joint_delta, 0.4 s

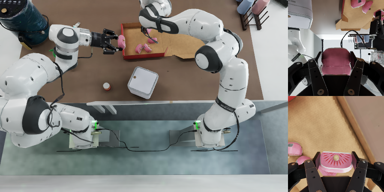R joints 18 36 18 -81 -11 121 -25, 616 -7 75, 4 6 -100, 90 -44 0, 64. L joints -17 -25 4 -150 -76 115 -60, 393 137 247, 6 -91 -40, 100 6 1, 64. Camera -156 16 1131, 27 0 -96, -1 -100 0

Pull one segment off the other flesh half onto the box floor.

R498518509509503519489460 L500500500500500500500460
